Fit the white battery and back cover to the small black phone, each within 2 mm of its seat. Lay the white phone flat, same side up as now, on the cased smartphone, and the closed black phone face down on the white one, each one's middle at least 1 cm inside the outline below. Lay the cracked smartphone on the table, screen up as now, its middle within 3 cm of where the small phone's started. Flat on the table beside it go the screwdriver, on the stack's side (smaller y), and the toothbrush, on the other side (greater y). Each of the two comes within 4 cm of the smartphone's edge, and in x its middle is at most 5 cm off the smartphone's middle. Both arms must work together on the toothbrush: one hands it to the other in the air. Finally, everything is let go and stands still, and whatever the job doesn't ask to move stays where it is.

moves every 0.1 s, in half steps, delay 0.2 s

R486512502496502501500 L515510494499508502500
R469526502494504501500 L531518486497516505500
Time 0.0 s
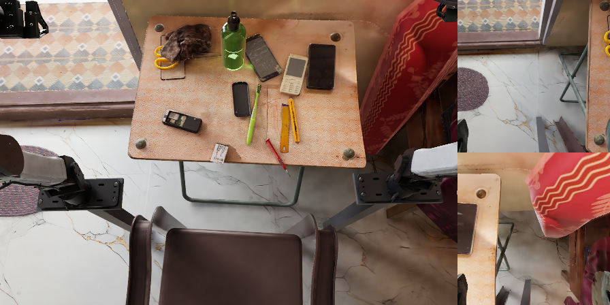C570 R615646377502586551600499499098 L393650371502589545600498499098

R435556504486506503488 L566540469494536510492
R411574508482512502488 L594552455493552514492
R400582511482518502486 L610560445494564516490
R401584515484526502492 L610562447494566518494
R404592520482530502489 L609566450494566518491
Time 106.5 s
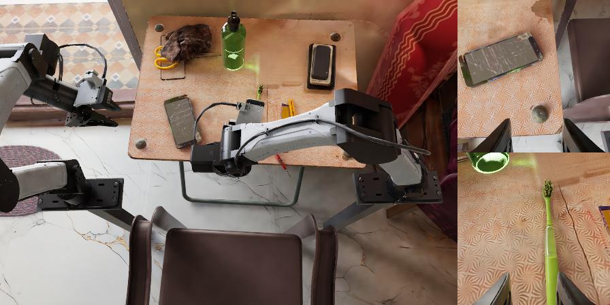C570 R509710347512560579598506481034 L434687339570571494492500400037

R527522491494500485500
R527522493494500485500
R528522495494500485500
R528522495494500485500
R527522493494500485500
R527522493494500485500
R527522493494500485500
R527522493494500485500
R527522493494500485500
R523520494495500487500
R515516494496500491500
R507510496495500495500
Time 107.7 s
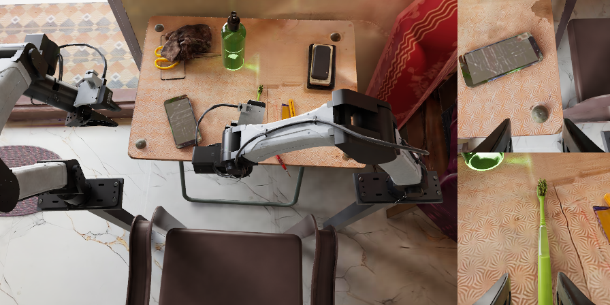C570 R511712347514560579598502481034 L434687339570571494492500400037

R505506497
R503506497
R503504495
R501504496
R501504496
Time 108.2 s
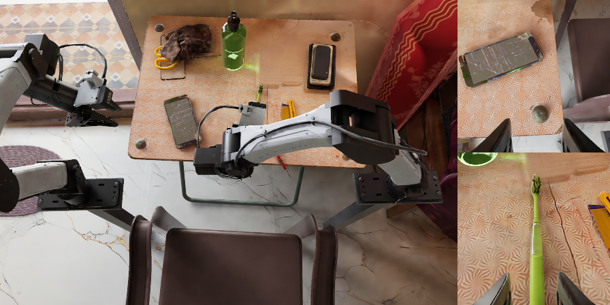C570 R512713346516560578598500480034 L434687339570571494492500400037

R503506497
R503508497
R504512499498500499507
R502516500498502499507
R500522500498502499509
R500528500498502500505
R498530499
R496532499
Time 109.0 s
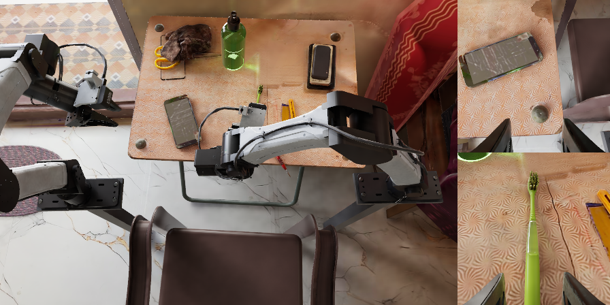C570 R513715346517560578598498480044 L434687339570571494492500400037

R496534499
R498534499
R500528498
R499524496
R497516497497500505500
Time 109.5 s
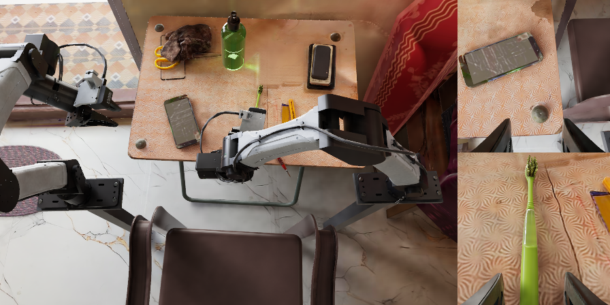C570 R514720346518560578598497480045 L434687339570571494492500400037

R495512497
R497512497497502505495
R497512497497502503495
R497512497497502503490
R499510496497500503490
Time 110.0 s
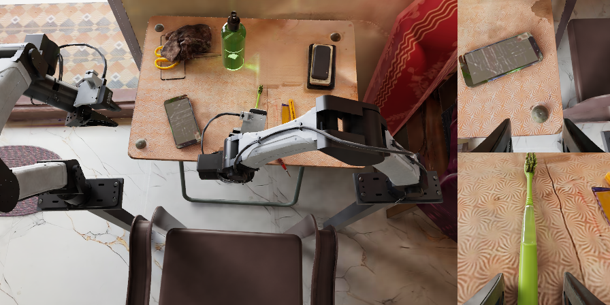C570 R514722346517560578598498480042 L434687339570571494492500400037

R499510496496500501490
R499510496496500501490
R501510496496500501490
R501510496496500501490
R501510496496500501490
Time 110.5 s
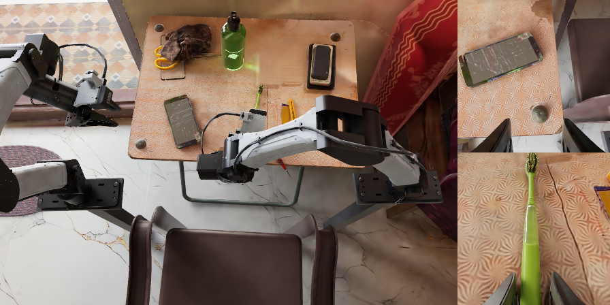C570 R513722347516559579598499480024 L434687339570571494492500400037

R503510495494502500491
R503510495494502500493
R503510495494502500494
R503510495494500500495
R502510493494500500495
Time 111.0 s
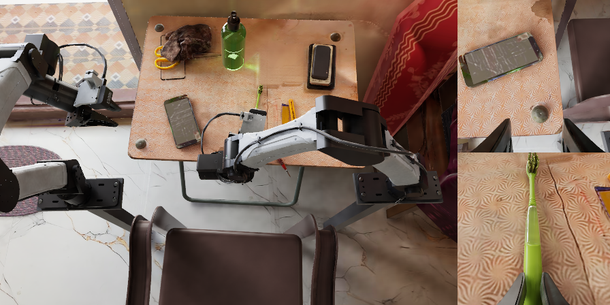C570 R513722347516559579598500480013 L434687339570571494492500400037

R502502493494500500505 L513498501
R502492493 L527496501
R503470495494502500500 L559494506
R503448495 L583492512
R500428494494494501500 L600490520502492500500
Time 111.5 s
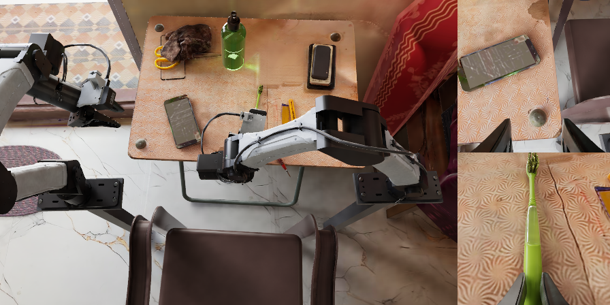C570 R513722347516559579598499480012 L436687338570571491489499401037

R493412496497488505500 L604492529502486500500
R491408498498470509500 L606492537502482500500
R498418499500454506500 L610490542502480500500
R498434500499436504500 L613488548504480499500
R477442500500424508500 L619480552509480496500
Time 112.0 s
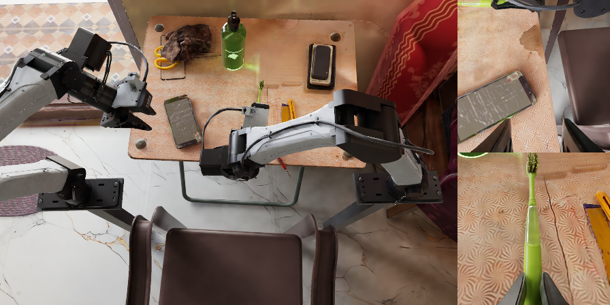C570 R516714346513561578599496487012 L456686335569571486484496401037

R463444499499416513500 L623472553513482493500
R452442498500410515500 L625470553513482493500
R448438499500406516500 L620470550513484493500
R445434495501402518500 L613474548512486491500
R444428491501396520500 L589482543512486491500
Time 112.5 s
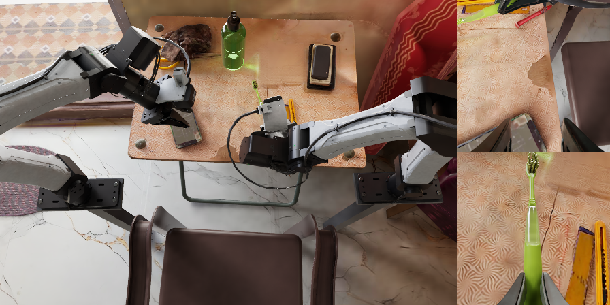C570 R523709346482565573595491531012 L477687338567573486487493401037

R445424487503390520500 L572490539512488491500
R448422480503384522500 L553498536512490491500
R450420474503378522500 L544502534512492491500
R454420466505372521500 L533494531512494489500
R461420460506370523500 L527488526512494489500
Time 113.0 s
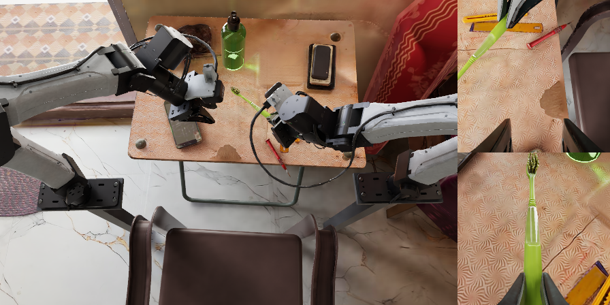C570 R523704348447570548565497576012 L490689341566574488490493401037

R462428458508398523500 L522484523512496491500
R459428459508428525500 L519486520510496491500
R460440463508454523500 L517486518511496493500
R467450475507470519500 L517486518510496491500
R468448489507480521500 L517486518511496493500
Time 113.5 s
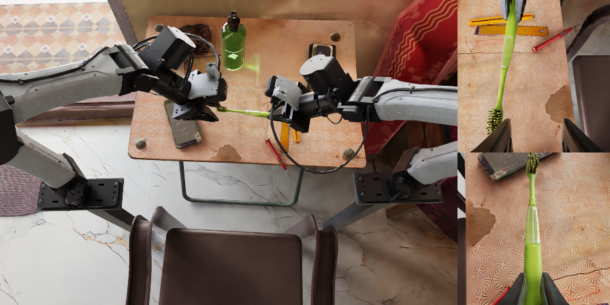C570 R522700345429569512519503598012 L491689342567573490491494401037

R468448496509486520500 L517486518510496491500
R469448500509488520500 L517488518511496493500
R469448502509490520500 L517488518510496491500
R469448502509490520500 L517488516511496493500
R469448502507490519500 L517488516511496493500
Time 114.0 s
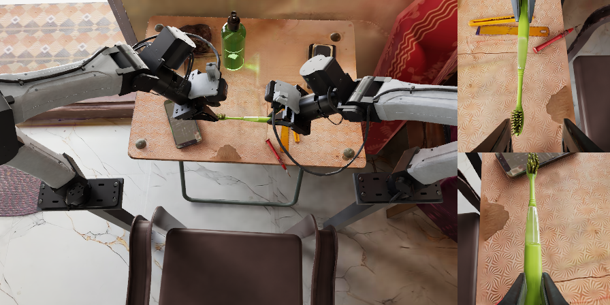C570 R522700343428569507513503599012 L491689342568573490491495401037

R469448502507490521500 L517488516509496494500
R469448502509490520500 L517488516509496494500
R469448502509490520500 L515488517508496492500
R469448502509492520500 L515488517508498492500
R470448504509492520500 L517488516509498494500
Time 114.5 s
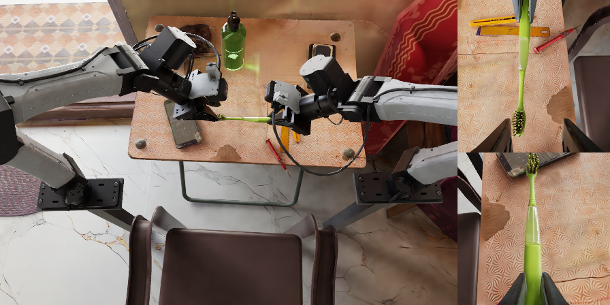C570 R522700343428569507513503599012 L491689342568573490491495400037

R470448504509492520500 L517488516509498494500
R469448502509492520500 L517488516508498492500
R469448502509492520500 L517488516508498492500
R470448504509492520500 L515488517509498494500
R470448504509492520500 L517488516509498494500
R470448504509492520500 L517488516509498494500
R470448504509492520500 L515488517508498492500
R469448502509492520500 L515488517508498492500
R472450503509492518500 L517488516509498494500
R476458502508492516500 L517488516509498494500
R482466501505494513500 L517488516508498492500
R484468500505494511500 L515488517509498494500
R485470500505496511500 L515488517509498494500
R486470502505496511500 L517488516508498492500
